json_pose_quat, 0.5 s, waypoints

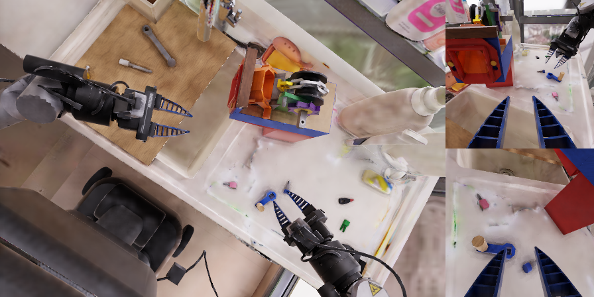R 335 -350 62, 36 68 -64, 93 -16 34, 42. L 337 -11 161, 41 -90 -17, -91 -41 1, 33. Camera 249 -71 743, 15 -8 -98, 56 -81 15
{"right": {"position": [0.335, -0.350, 0.062], "rotation": [0.129, -0.648, -0.634, -0.402], "gripper": 0.042}, "left": {"position": [0.337, -0.011, 0.161], "rotation": [0.350, 0.645, -0.413, 0.539], "gripper": 0.033}}

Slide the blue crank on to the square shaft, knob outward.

{"right": {"position": [0.339, -0.349, 0.057], "rotation": [0.076, -0.493, -0.830, -0.250]}, "left": {"gripper": 0.032}}
